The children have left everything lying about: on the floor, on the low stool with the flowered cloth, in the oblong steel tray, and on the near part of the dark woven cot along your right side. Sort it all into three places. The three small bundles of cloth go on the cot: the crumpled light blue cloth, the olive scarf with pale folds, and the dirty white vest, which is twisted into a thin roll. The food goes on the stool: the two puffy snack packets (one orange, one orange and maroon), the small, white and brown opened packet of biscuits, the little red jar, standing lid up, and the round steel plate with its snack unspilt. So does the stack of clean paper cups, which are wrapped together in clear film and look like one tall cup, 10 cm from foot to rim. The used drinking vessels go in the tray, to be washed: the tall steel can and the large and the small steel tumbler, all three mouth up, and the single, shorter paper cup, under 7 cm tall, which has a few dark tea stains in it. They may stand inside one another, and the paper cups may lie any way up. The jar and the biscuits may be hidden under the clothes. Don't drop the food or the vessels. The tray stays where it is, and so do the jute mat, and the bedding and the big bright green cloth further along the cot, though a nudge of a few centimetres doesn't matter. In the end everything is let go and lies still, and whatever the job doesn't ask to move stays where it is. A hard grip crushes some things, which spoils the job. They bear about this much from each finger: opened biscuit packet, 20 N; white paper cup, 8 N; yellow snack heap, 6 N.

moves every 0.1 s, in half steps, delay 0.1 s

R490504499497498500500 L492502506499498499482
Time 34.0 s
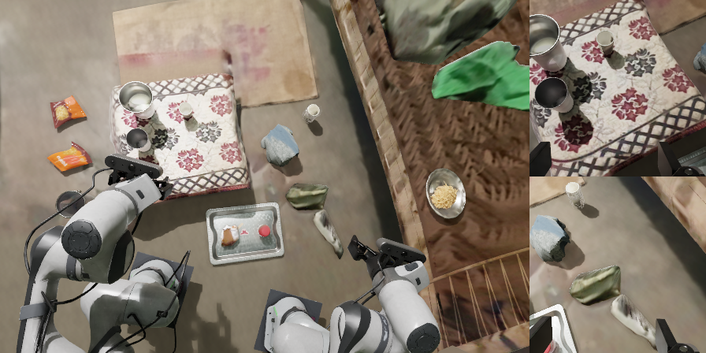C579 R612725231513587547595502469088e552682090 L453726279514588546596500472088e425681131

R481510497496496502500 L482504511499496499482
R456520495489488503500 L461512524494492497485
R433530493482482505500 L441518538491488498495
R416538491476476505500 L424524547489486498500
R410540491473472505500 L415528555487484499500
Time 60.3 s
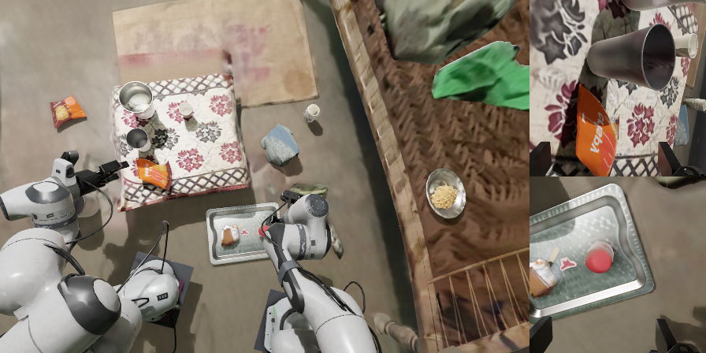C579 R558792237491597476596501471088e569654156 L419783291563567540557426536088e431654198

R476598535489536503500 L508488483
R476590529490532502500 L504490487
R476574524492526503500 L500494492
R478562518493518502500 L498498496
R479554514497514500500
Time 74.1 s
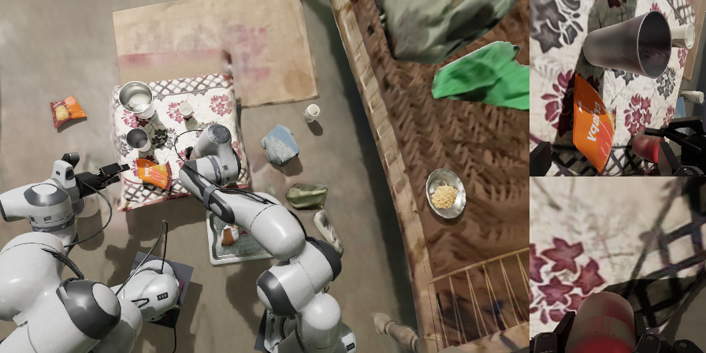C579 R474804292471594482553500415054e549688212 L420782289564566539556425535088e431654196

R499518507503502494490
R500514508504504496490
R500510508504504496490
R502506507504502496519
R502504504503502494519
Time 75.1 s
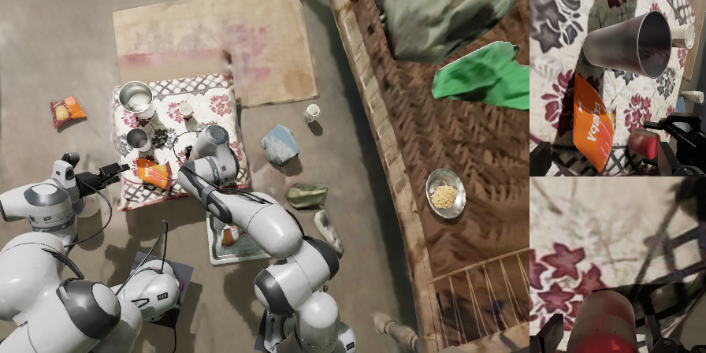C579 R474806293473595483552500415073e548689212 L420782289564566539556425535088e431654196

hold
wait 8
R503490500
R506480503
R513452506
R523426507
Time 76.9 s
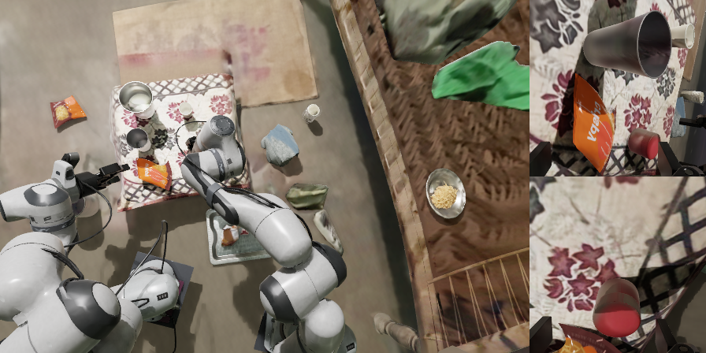C579 R479789297473595485553502415088e551682208 L420782289564566539556425535088e431654196

R574476392498470496500
R571496381498466496500
R568508378498462496500
R565518381501462496500
R563526387503460497500
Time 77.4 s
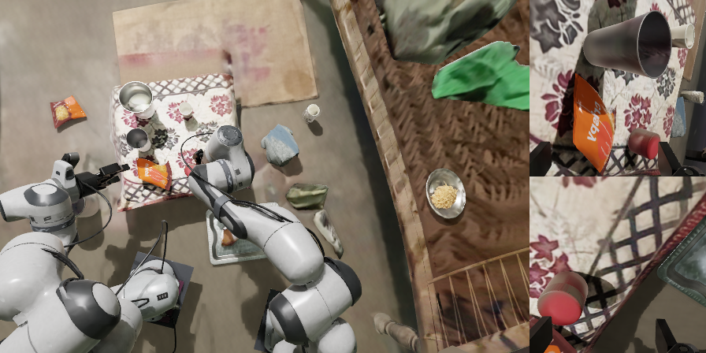C579 R489789282480596480568499426088e555673200 L420782289564566539556425535088e431654196

R559534394506460497500
R556540397507458498500
R553544400507458498500
R552544401507458498500
R552544404507458498500
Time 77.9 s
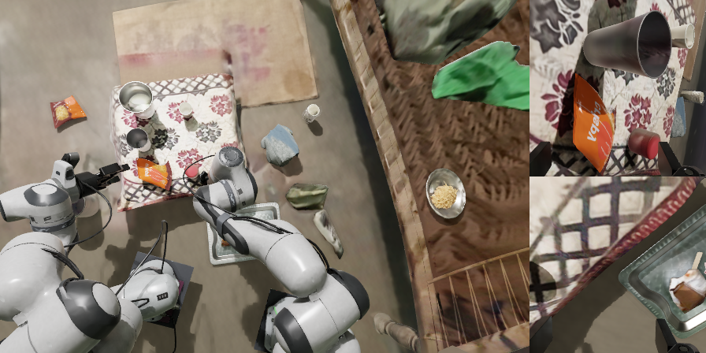C579 R496800265487596477585498447088e557668195 L420782289564566539556425535088e431654196

R551544408507458498500
R551544408508458500500
R550544410508458500500
R551544411507460501500
R551544411507460501500
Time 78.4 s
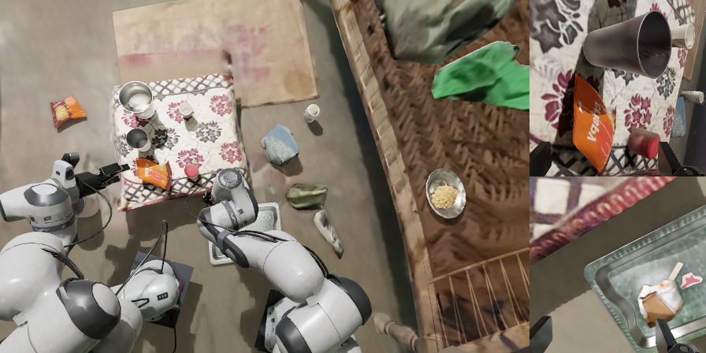C579 R502810252493597477594499466088e557667192 L420782289564566539556425535088e431654196

R553542415507464501500
R550536421507468501500
R544524434506474500500
R539518446506478500500
R533512455506484500500
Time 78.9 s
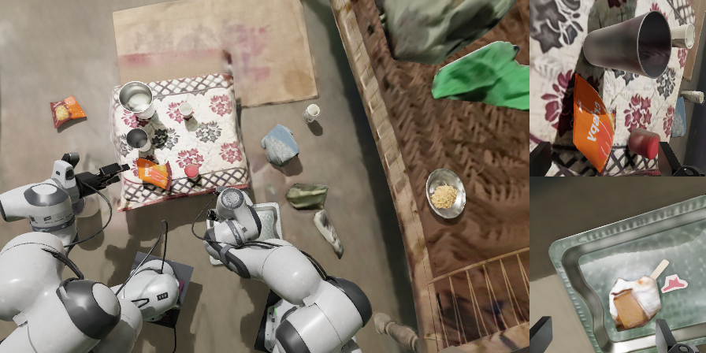C579 R507819241497598478598499483088e556666191 L420782289564566539556425535088e431654196

R531510460504486501500
R527508465504488501500
R525506469504488501500
R521502474504490501500
R519502476503492500500
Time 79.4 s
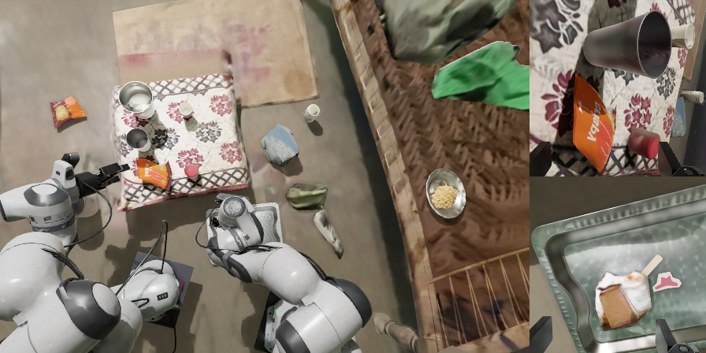C579 R510823236498598479599500487088e556666191 L420782289564566539556425535088e431654196

R516504479501494501500
R515508481
R513508482
R512506484
R509504487
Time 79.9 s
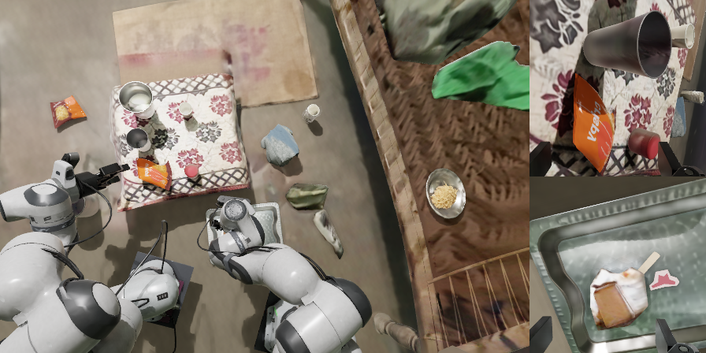C579 R511824235498598480599499488088e556666191 L420782289564566539556425535088e431654196

R509502490
R509500490
R509500490
R508498494
R506496497
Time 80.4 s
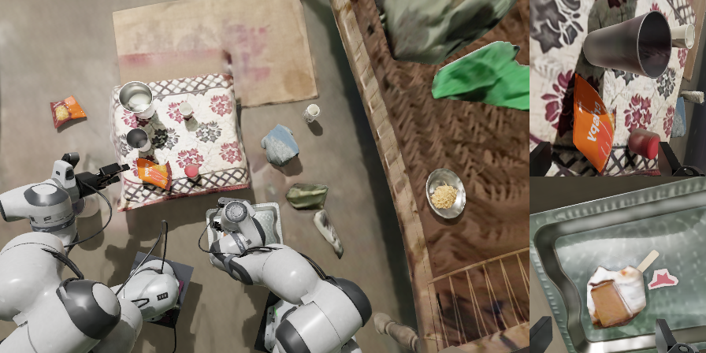C579 R512825233498598480599500490088e557666191 L420782289564566539556425535088e431654196

R503494500
R501494501
R500494500
R500494500
R501494499
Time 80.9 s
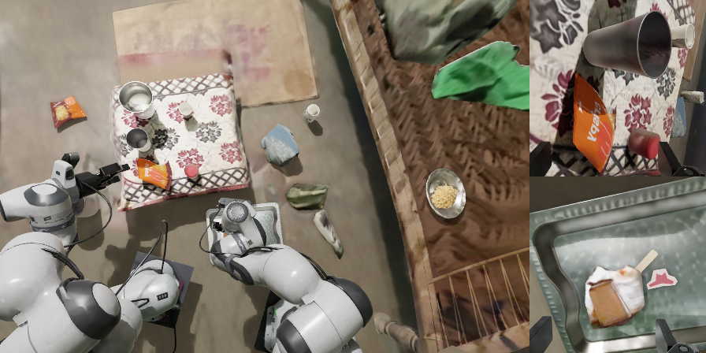C579 R512825233498598480600500490088e557666191 L420782289564566539556425535088e431654196

R501496499
hold
hold
hold
hold
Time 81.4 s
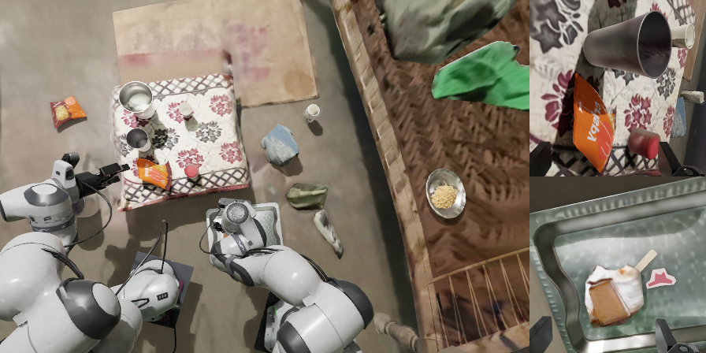C579 R512825233498598480600500490088e557666191 L420782289564566539556425535088e431654196

R500510497500498500500
R500518494
R499540489500492500500
R499562486500486500500
R498584482500484500500
R496600480500486500500
R495602485500490500500
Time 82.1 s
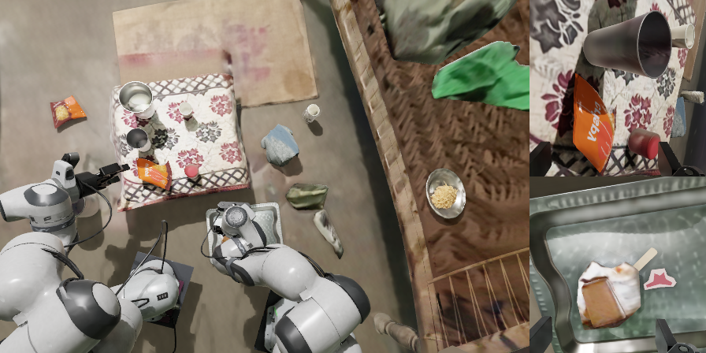C579 R513832230500598481600500498088e555669195 L420782289564566539556425535088e431654196

R495598487500494500500
R494584495
R493572502
R492558509
R492548512
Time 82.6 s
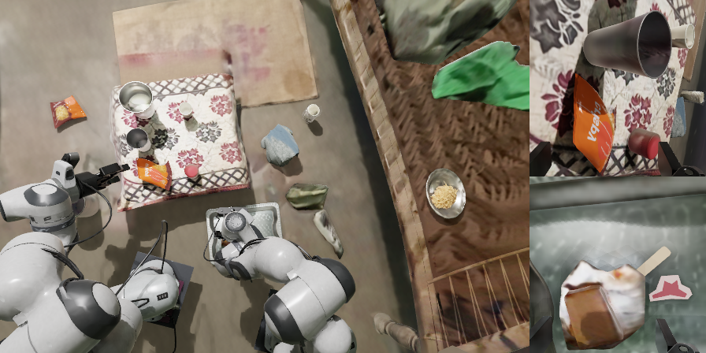C579 R513843226500598480600501501088e552676202 L420782289564566539556425535088e431654196

R494538513
R495530512
R495526512501502499478
R495522512501502499478
R495522512501502499480
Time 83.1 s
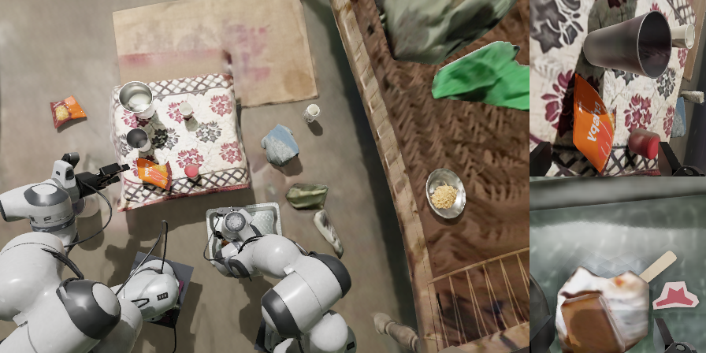C579 R513845226499598480600501501075e551678204 L420782289564566539556425535088e431654196

R496522510501502499491
R496522510
R496522510
R498520509
R496520507
